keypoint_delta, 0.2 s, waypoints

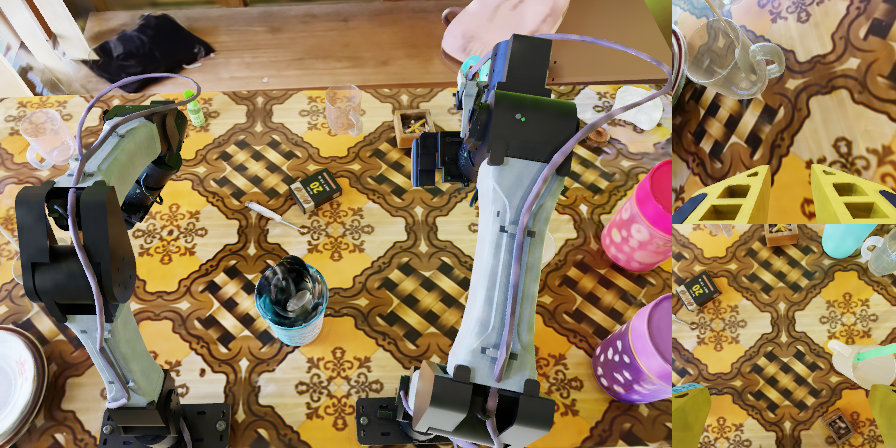R 168 556 395, 1 88 47, 100 0 -1, 94. L -379 750 438, -64 76 -11, 17 28 95, 23. Camera 878, -1 87 49, 100 1 0

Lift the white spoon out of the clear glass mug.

R500500500 L471484495471474516480482504
